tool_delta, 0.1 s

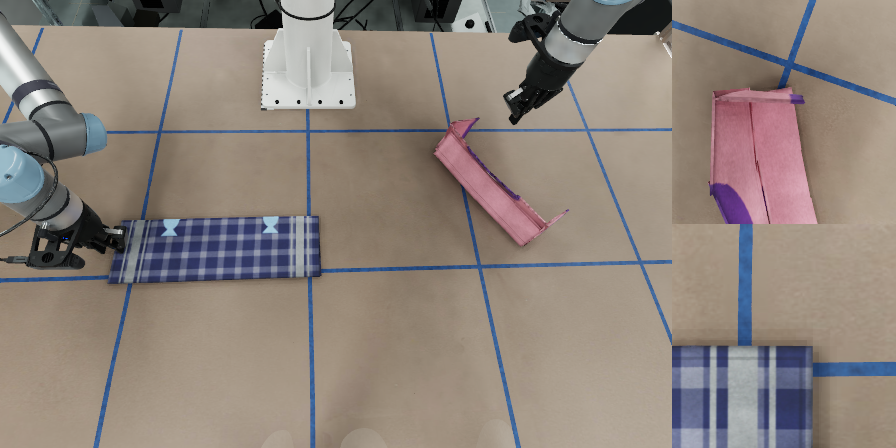R -456 779 285, 0 100 -1, -100 0 -2, 37. L 417 601 535, 0 100 0, 94 0 35, 0. Camera 809, 5 91 41, 100 -5 0

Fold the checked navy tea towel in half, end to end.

R500499511500500500463
